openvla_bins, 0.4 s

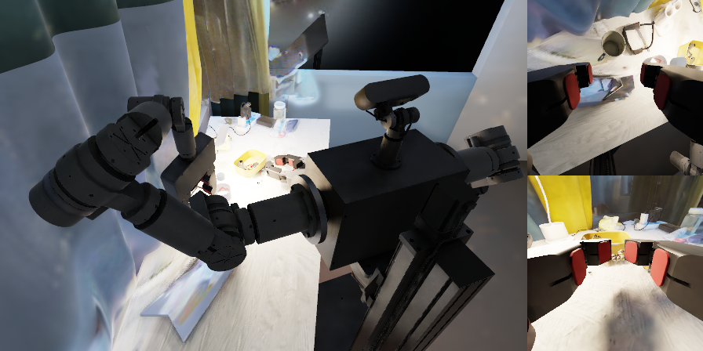R 39 -59 1443, -67 -24 71, 72 -46 52, 7. L -221 96 1044, -8 52 85, 53 -70 48, 106. Camera 981, 0 -75 -66

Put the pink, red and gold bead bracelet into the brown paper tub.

124 118 122 110 139 115 0 128 128 128 128 128 128 255
